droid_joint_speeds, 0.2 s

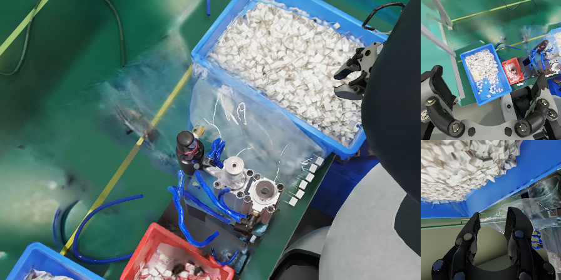R joints -156 -44 135 -131 145 28 -37, 223 -333 134, 43 42 -80, -57 81 12, 39. L joints -12 34 -55 -130 -41 6 -77, 255 349 601, 77 -22 -59, -27 -96 1, 121. Camera 196 195 1056, 19 -29 -94, -84 -54 0

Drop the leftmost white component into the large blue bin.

[0.07, -0.25, 0.14, 0.05, 0.10, 0.35, 0.06, 0.67, 0.00, 0.00, 0.00, 0.00, 0.00, 0.00, 0.00, 0.00]
